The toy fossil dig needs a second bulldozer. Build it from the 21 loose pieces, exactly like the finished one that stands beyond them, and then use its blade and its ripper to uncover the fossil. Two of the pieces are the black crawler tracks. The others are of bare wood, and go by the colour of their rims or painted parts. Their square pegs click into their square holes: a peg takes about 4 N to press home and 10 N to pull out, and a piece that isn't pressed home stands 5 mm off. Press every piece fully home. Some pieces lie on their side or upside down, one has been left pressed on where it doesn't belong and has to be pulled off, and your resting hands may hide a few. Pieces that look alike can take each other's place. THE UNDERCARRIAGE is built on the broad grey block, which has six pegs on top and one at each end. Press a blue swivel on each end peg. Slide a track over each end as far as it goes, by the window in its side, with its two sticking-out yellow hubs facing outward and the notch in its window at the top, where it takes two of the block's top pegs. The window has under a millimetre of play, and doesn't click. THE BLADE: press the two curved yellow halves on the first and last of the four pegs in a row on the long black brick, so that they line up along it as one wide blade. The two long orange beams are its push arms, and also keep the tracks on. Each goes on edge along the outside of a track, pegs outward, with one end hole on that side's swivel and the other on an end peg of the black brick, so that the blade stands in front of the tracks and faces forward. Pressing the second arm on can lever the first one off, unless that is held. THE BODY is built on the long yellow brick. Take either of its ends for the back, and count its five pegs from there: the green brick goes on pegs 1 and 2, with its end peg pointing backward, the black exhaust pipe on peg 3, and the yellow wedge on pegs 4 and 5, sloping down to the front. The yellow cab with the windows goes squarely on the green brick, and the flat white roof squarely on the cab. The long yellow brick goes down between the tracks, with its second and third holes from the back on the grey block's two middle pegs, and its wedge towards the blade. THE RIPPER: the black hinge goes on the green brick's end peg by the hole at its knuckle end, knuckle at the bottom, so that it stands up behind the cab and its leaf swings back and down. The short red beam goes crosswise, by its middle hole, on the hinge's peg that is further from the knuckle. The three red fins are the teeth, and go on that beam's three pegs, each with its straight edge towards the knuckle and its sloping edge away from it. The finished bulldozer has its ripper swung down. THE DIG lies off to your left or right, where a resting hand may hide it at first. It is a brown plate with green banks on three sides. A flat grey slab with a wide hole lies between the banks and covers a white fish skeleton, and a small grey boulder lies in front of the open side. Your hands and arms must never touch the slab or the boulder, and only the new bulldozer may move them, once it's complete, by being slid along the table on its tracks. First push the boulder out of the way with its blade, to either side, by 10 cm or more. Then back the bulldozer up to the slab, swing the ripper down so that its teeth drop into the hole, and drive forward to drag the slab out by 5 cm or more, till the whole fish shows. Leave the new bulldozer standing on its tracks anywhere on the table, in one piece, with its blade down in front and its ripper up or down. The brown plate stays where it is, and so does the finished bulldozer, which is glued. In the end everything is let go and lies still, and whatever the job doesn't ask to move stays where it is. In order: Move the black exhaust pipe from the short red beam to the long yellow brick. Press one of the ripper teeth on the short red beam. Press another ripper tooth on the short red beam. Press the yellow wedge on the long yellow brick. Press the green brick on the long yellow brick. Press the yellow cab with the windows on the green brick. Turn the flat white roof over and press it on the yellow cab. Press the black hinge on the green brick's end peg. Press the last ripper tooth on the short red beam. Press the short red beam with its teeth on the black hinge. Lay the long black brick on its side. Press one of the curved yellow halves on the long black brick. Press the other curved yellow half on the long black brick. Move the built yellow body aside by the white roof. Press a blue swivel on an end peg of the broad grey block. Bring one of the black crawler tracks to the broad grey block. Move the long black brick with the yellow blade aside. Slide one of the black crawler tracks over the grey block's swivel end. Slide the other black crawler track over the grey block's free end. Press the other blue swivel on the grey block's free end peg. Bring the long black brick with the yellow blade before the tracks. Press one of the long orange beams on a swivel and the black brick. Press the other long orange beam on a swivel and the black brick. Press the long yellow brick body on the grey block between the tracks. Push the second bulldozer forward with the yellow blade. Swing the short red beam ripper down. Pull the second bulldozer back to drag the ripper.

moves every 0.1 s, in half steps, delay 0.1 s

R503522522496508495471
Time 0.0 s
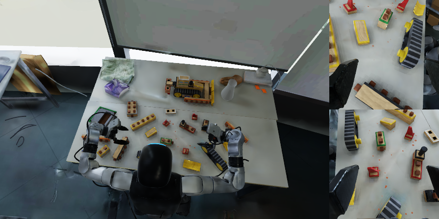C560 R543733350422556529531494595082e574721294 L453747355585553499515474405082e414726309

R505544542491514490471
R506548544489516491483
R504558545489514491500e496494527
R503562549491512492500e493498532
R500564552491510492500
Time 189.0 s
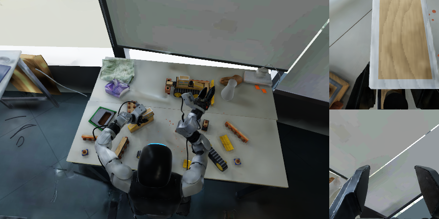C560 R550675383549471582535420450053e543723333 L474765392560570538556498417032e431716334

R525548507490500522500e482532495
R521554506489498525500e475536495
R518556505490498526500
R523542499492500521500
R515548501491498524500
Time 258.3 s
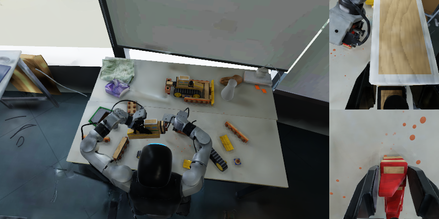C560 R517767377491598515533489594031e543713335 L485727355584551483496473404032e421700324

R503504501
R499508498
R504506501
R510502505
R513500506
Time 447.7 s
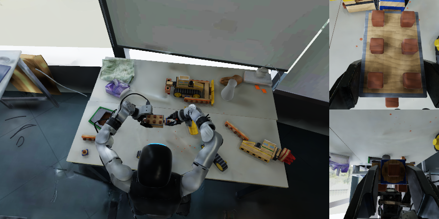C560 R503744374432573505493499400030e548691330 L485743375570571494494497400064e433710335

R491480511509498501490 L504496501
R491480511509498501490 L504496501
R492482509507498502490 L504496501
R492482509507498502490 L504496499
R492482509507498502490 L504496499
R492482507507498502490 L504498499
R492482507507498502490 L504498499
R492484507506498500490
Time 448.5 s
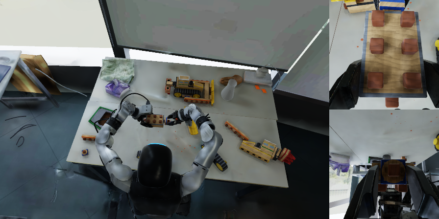C560 R503743374432573505492500400030e547691330 L485743375571571495495498400064e433710335

R492486507506498500490
R492486507506498500490
R491486505505498503490
R491486505505498503490
R491486505505498503490
R491486505506498500490
R491486505506498500490
R491486505505498503490
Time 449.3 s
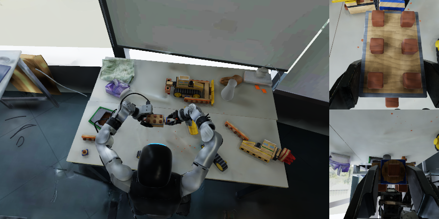C560 R503743374432573505492500400030e547690330 L485743375571571495495498400064e433710335

R491486505505496503490
R491486505505496503490
R492486509504496499490
R492486513501496497490
R480482511503494501490 L509494495499502496490
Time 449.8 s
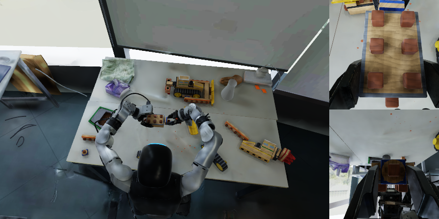C560 R503743374433574504493499400030e547690330 L486743375571570495495498400064e433710335

R466478507504494507490 L522488489499508492490
R456472500507490508490 L532482483501512489490
R448468496507488510490 L542476480502516487490
R441464492509488514490 L551472475503520482490
R432460490509488520490 L558468471502524480490
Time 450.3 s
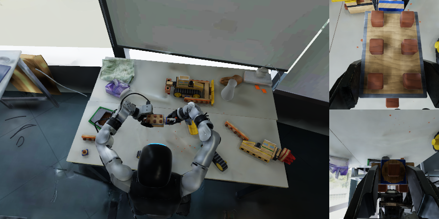C560 R503743375434575502494497400031e545691331 L486742375571570495496497400064e433710335

R437464493510484518490 L552472473503522482490
R439462494510480518490 L551470475503522484490
R439462494510480518490 L549472476503520484490
R439462492511482515490 L548472474503520484490
R456468500512488511490 L532482483503514491490
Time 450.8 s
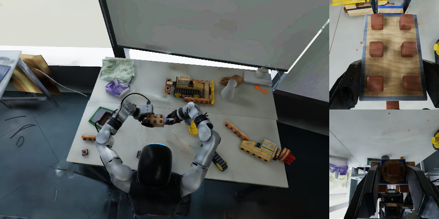C560 R502743374433574501493496400030e545691331 L486742375572569494495497400064e433710335

R470476503511492507490 L520490489503510495490
R474478504511492507490 L515494493503508495490
R482480508510496505490 L507498496501506497490
R488484508509496503490 L499500498502502499490
R494486508507498502490 L494502500501500502490
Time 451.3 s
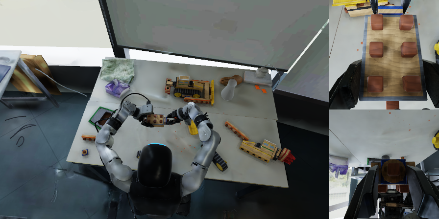C560 R502743375433574502493497400030e545691331 L486742375572569495495498400064e433710335

R499488509506500500490 L492504501499500504490
R503490510506500498490 L488508502499498504490
R506490511506502498490 L487508504
R508492512506502498490 L481510506499496504490
R513494515507504496490 L475514508498494507490
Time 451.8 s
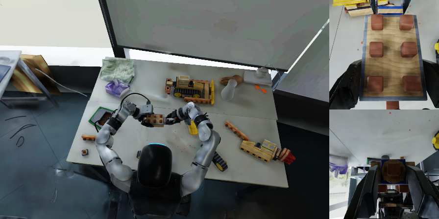C560 R502743375433574502494497400030e545691331 L486742375572569495494498400064e433710335

R515494514505504496490 L475514508498492507490
R514494512505506496490 L477512505498492507490
R513494513505506496490 L478512505498494507490
R513494513505506496490 L477512505498492507490
R513494513505504496490 L477512507498492507490
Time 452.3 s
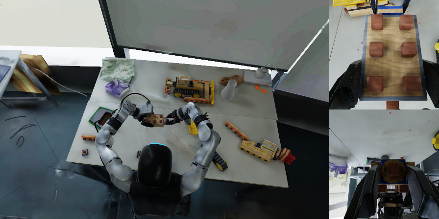C560 R502743375433574502494497400030e545691331 L486742375572569495494499400064e433710335

R513494513505504496490 L477512507498492507490
R513494513505504496490 L477512505498492507490
R513494513505504496490 L477512505498492507490
R513494513505504496490 L477512507498492507490
R513494513505506496490 L477512507496494506490
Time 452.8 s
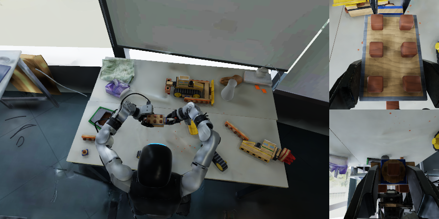C560 R502743375433574502494498400030e545691331 L486742375572570495495499400064e433710335

R510494511503506497490 L475512506496494506490
R509496510 L476514504496494506490
R507498508 L475514502496494508490
R507498508 L473514502496492508490
R507498508 L474514504496492508490
R507498508 L474514504496492508490
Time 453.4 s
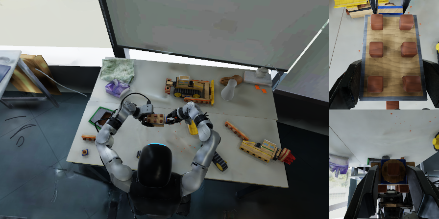C560 R503742375434575502494498400030e545690331 L487742376572569496494500400064e433710335

R509498510 L474514504496492508490
R507498508 L474514504496492508490
R506498506 L473516502494494508490
R506498506 L473516502494494508490
R506500506 L473516502494494508490
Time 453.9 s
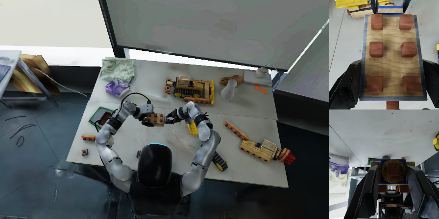C560 R503742375434575503494499400030e545690331 L487741376572569496495500400064e433709335

R506500506 L473516500494494508490
R506500506 L473516500494494508490
R506500504 L473516500494494508490
R506500504 L473516500494494508490
R506500504 L473516500494494508490
R506500504 L473516502494494508490
R506500504 L473516502494494506490
R503492510502502499490 L485508500497496503490
R497488511504500499490 L499502498498500501490
R497488511 L499502498
R496490508503500501522 L494504496
R494492506503500501522 L492506494
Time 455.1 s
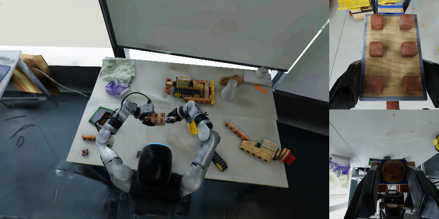C560 R504741376435576503493499400032e545690331 L488741377573569498496501400064e433709336

R493494504503500501518 L492506494
R488498495 L489506499
R487498494 L489506499
R487498494 L489506499
R487498494499496504500 L489506499
R487500494499494504500 L489506499
R487500494499494503500 L489506499
R491490492 L489506499
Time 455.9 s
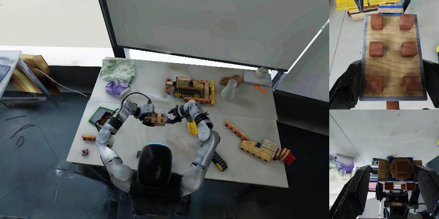C560 R505740378436576506491501400052e545690331 L488741376572569496495500400064e433709336

R496484493 L492506501
R498480494 L492506501
R498482494 L492506502
R497486490 L493504504
R493492485494494502500 L494500508
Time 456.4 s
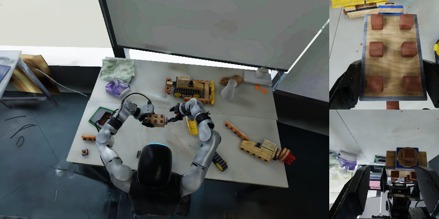C560 R506736379435576509490503401052e545688330 L487742375572569494493498400064e433710336

R495492485494494502500 L494500508
R494494487496494501500 L494500508
R492500488496494501500 L494500508
R487506487494492502500 L494500508
R487506485494492502500 L494500508
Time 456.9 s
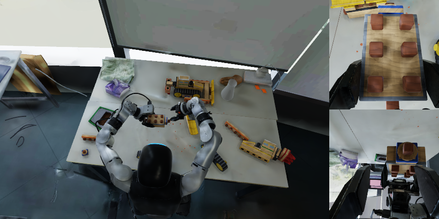C560 R507734379435576509490503401052e546687329 L487742375572569494493498400064e433710336

R487506487494492502500 L494500508
R487508485494492502500 L496500506
R485508486494492502500 L497500503
R485508486494492502500
R485508486494492502500 L497498503
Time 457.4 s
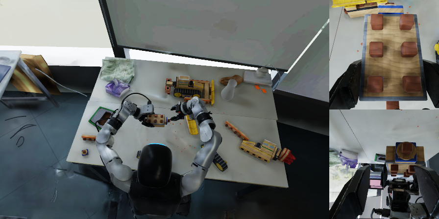C560 R508733379435576509490503401052e545687329 L487742375572570495494498400064e433710336

R485508486494492502500 L497498503
R485508486494492502500 L497498503
R485508486494492502500 L497498503
R488506489496494501500 L497498503
R491504492 L497498503
R496502495
R496502495
